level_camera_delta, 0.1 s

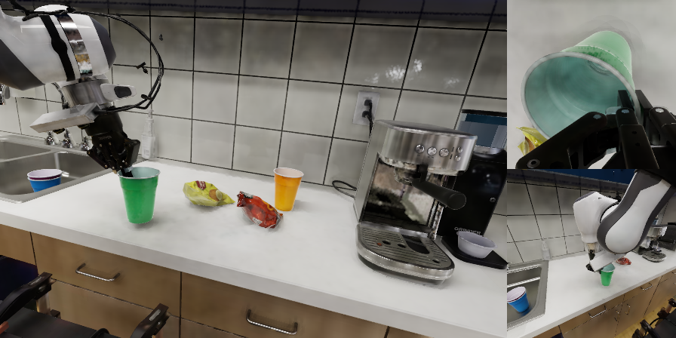R -284 216 561, 30 95 9, -94 28 21, 8. Camera 329, 3 28 96, 100 -10 0

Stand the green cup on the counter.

R492512497503502503499
